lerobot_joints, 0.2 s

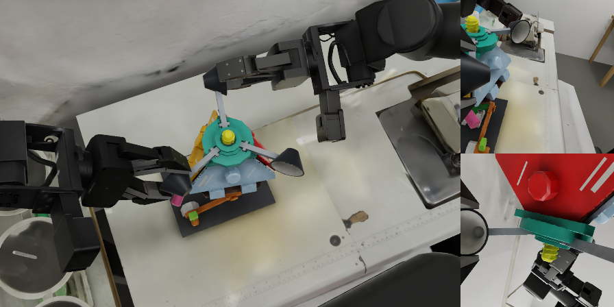R joints 95 -123 -69 -96 43 -21 -43, 445 -70 264, 19 98 4, -30 2 95, 51. L joints 66 132 47 -101 1 -48 -15, 335 56 243, -21 -76 -61, -20 64 -74, 51. Camera 148 47 799, 32 -14 -94, -39 -92 0
{"right_j1.pos": 94.8, "right_j2.pos": -122.6, "right_j3.pos": -69.3, "right_j4.pos": -96.4, "right_j5.pos": 43.1, "right_j6.pos": -21.3, "right_j7.pos": -42.6, "right_grip.pos": 48, "left_j1.pos": 65.7, "left_j2.pos": 131.8, "left_j3.pos": 47.0, "left_j4.pos": -101.5, "left_j5.pos": 0.8, "left_j6.pos": -48.5, "left_j7.pos": -14.8, "left_grip.pos": 48}

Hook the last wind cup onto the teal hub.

{"right_j1.pos": 94.7, "right_j2.pos": -123.1, "right_j3.pos": -69.0, "right_j4.pos": -95.5, "right_j5.pos": 41.7, "right_j6.pos": -22.9, "right_j7.pos": -42.1, "right_grip.pos": 10, "left_j1.pos": 65.7, "left_j2.pos": 131.8, "left_j3.pos": 47.0, "left_j4.pos": -101.5, "left_j5.pos": 0.8, "left_j6.pos": -48.5, "left_j7.pos": -14.8, "left_grip.pos": 10}
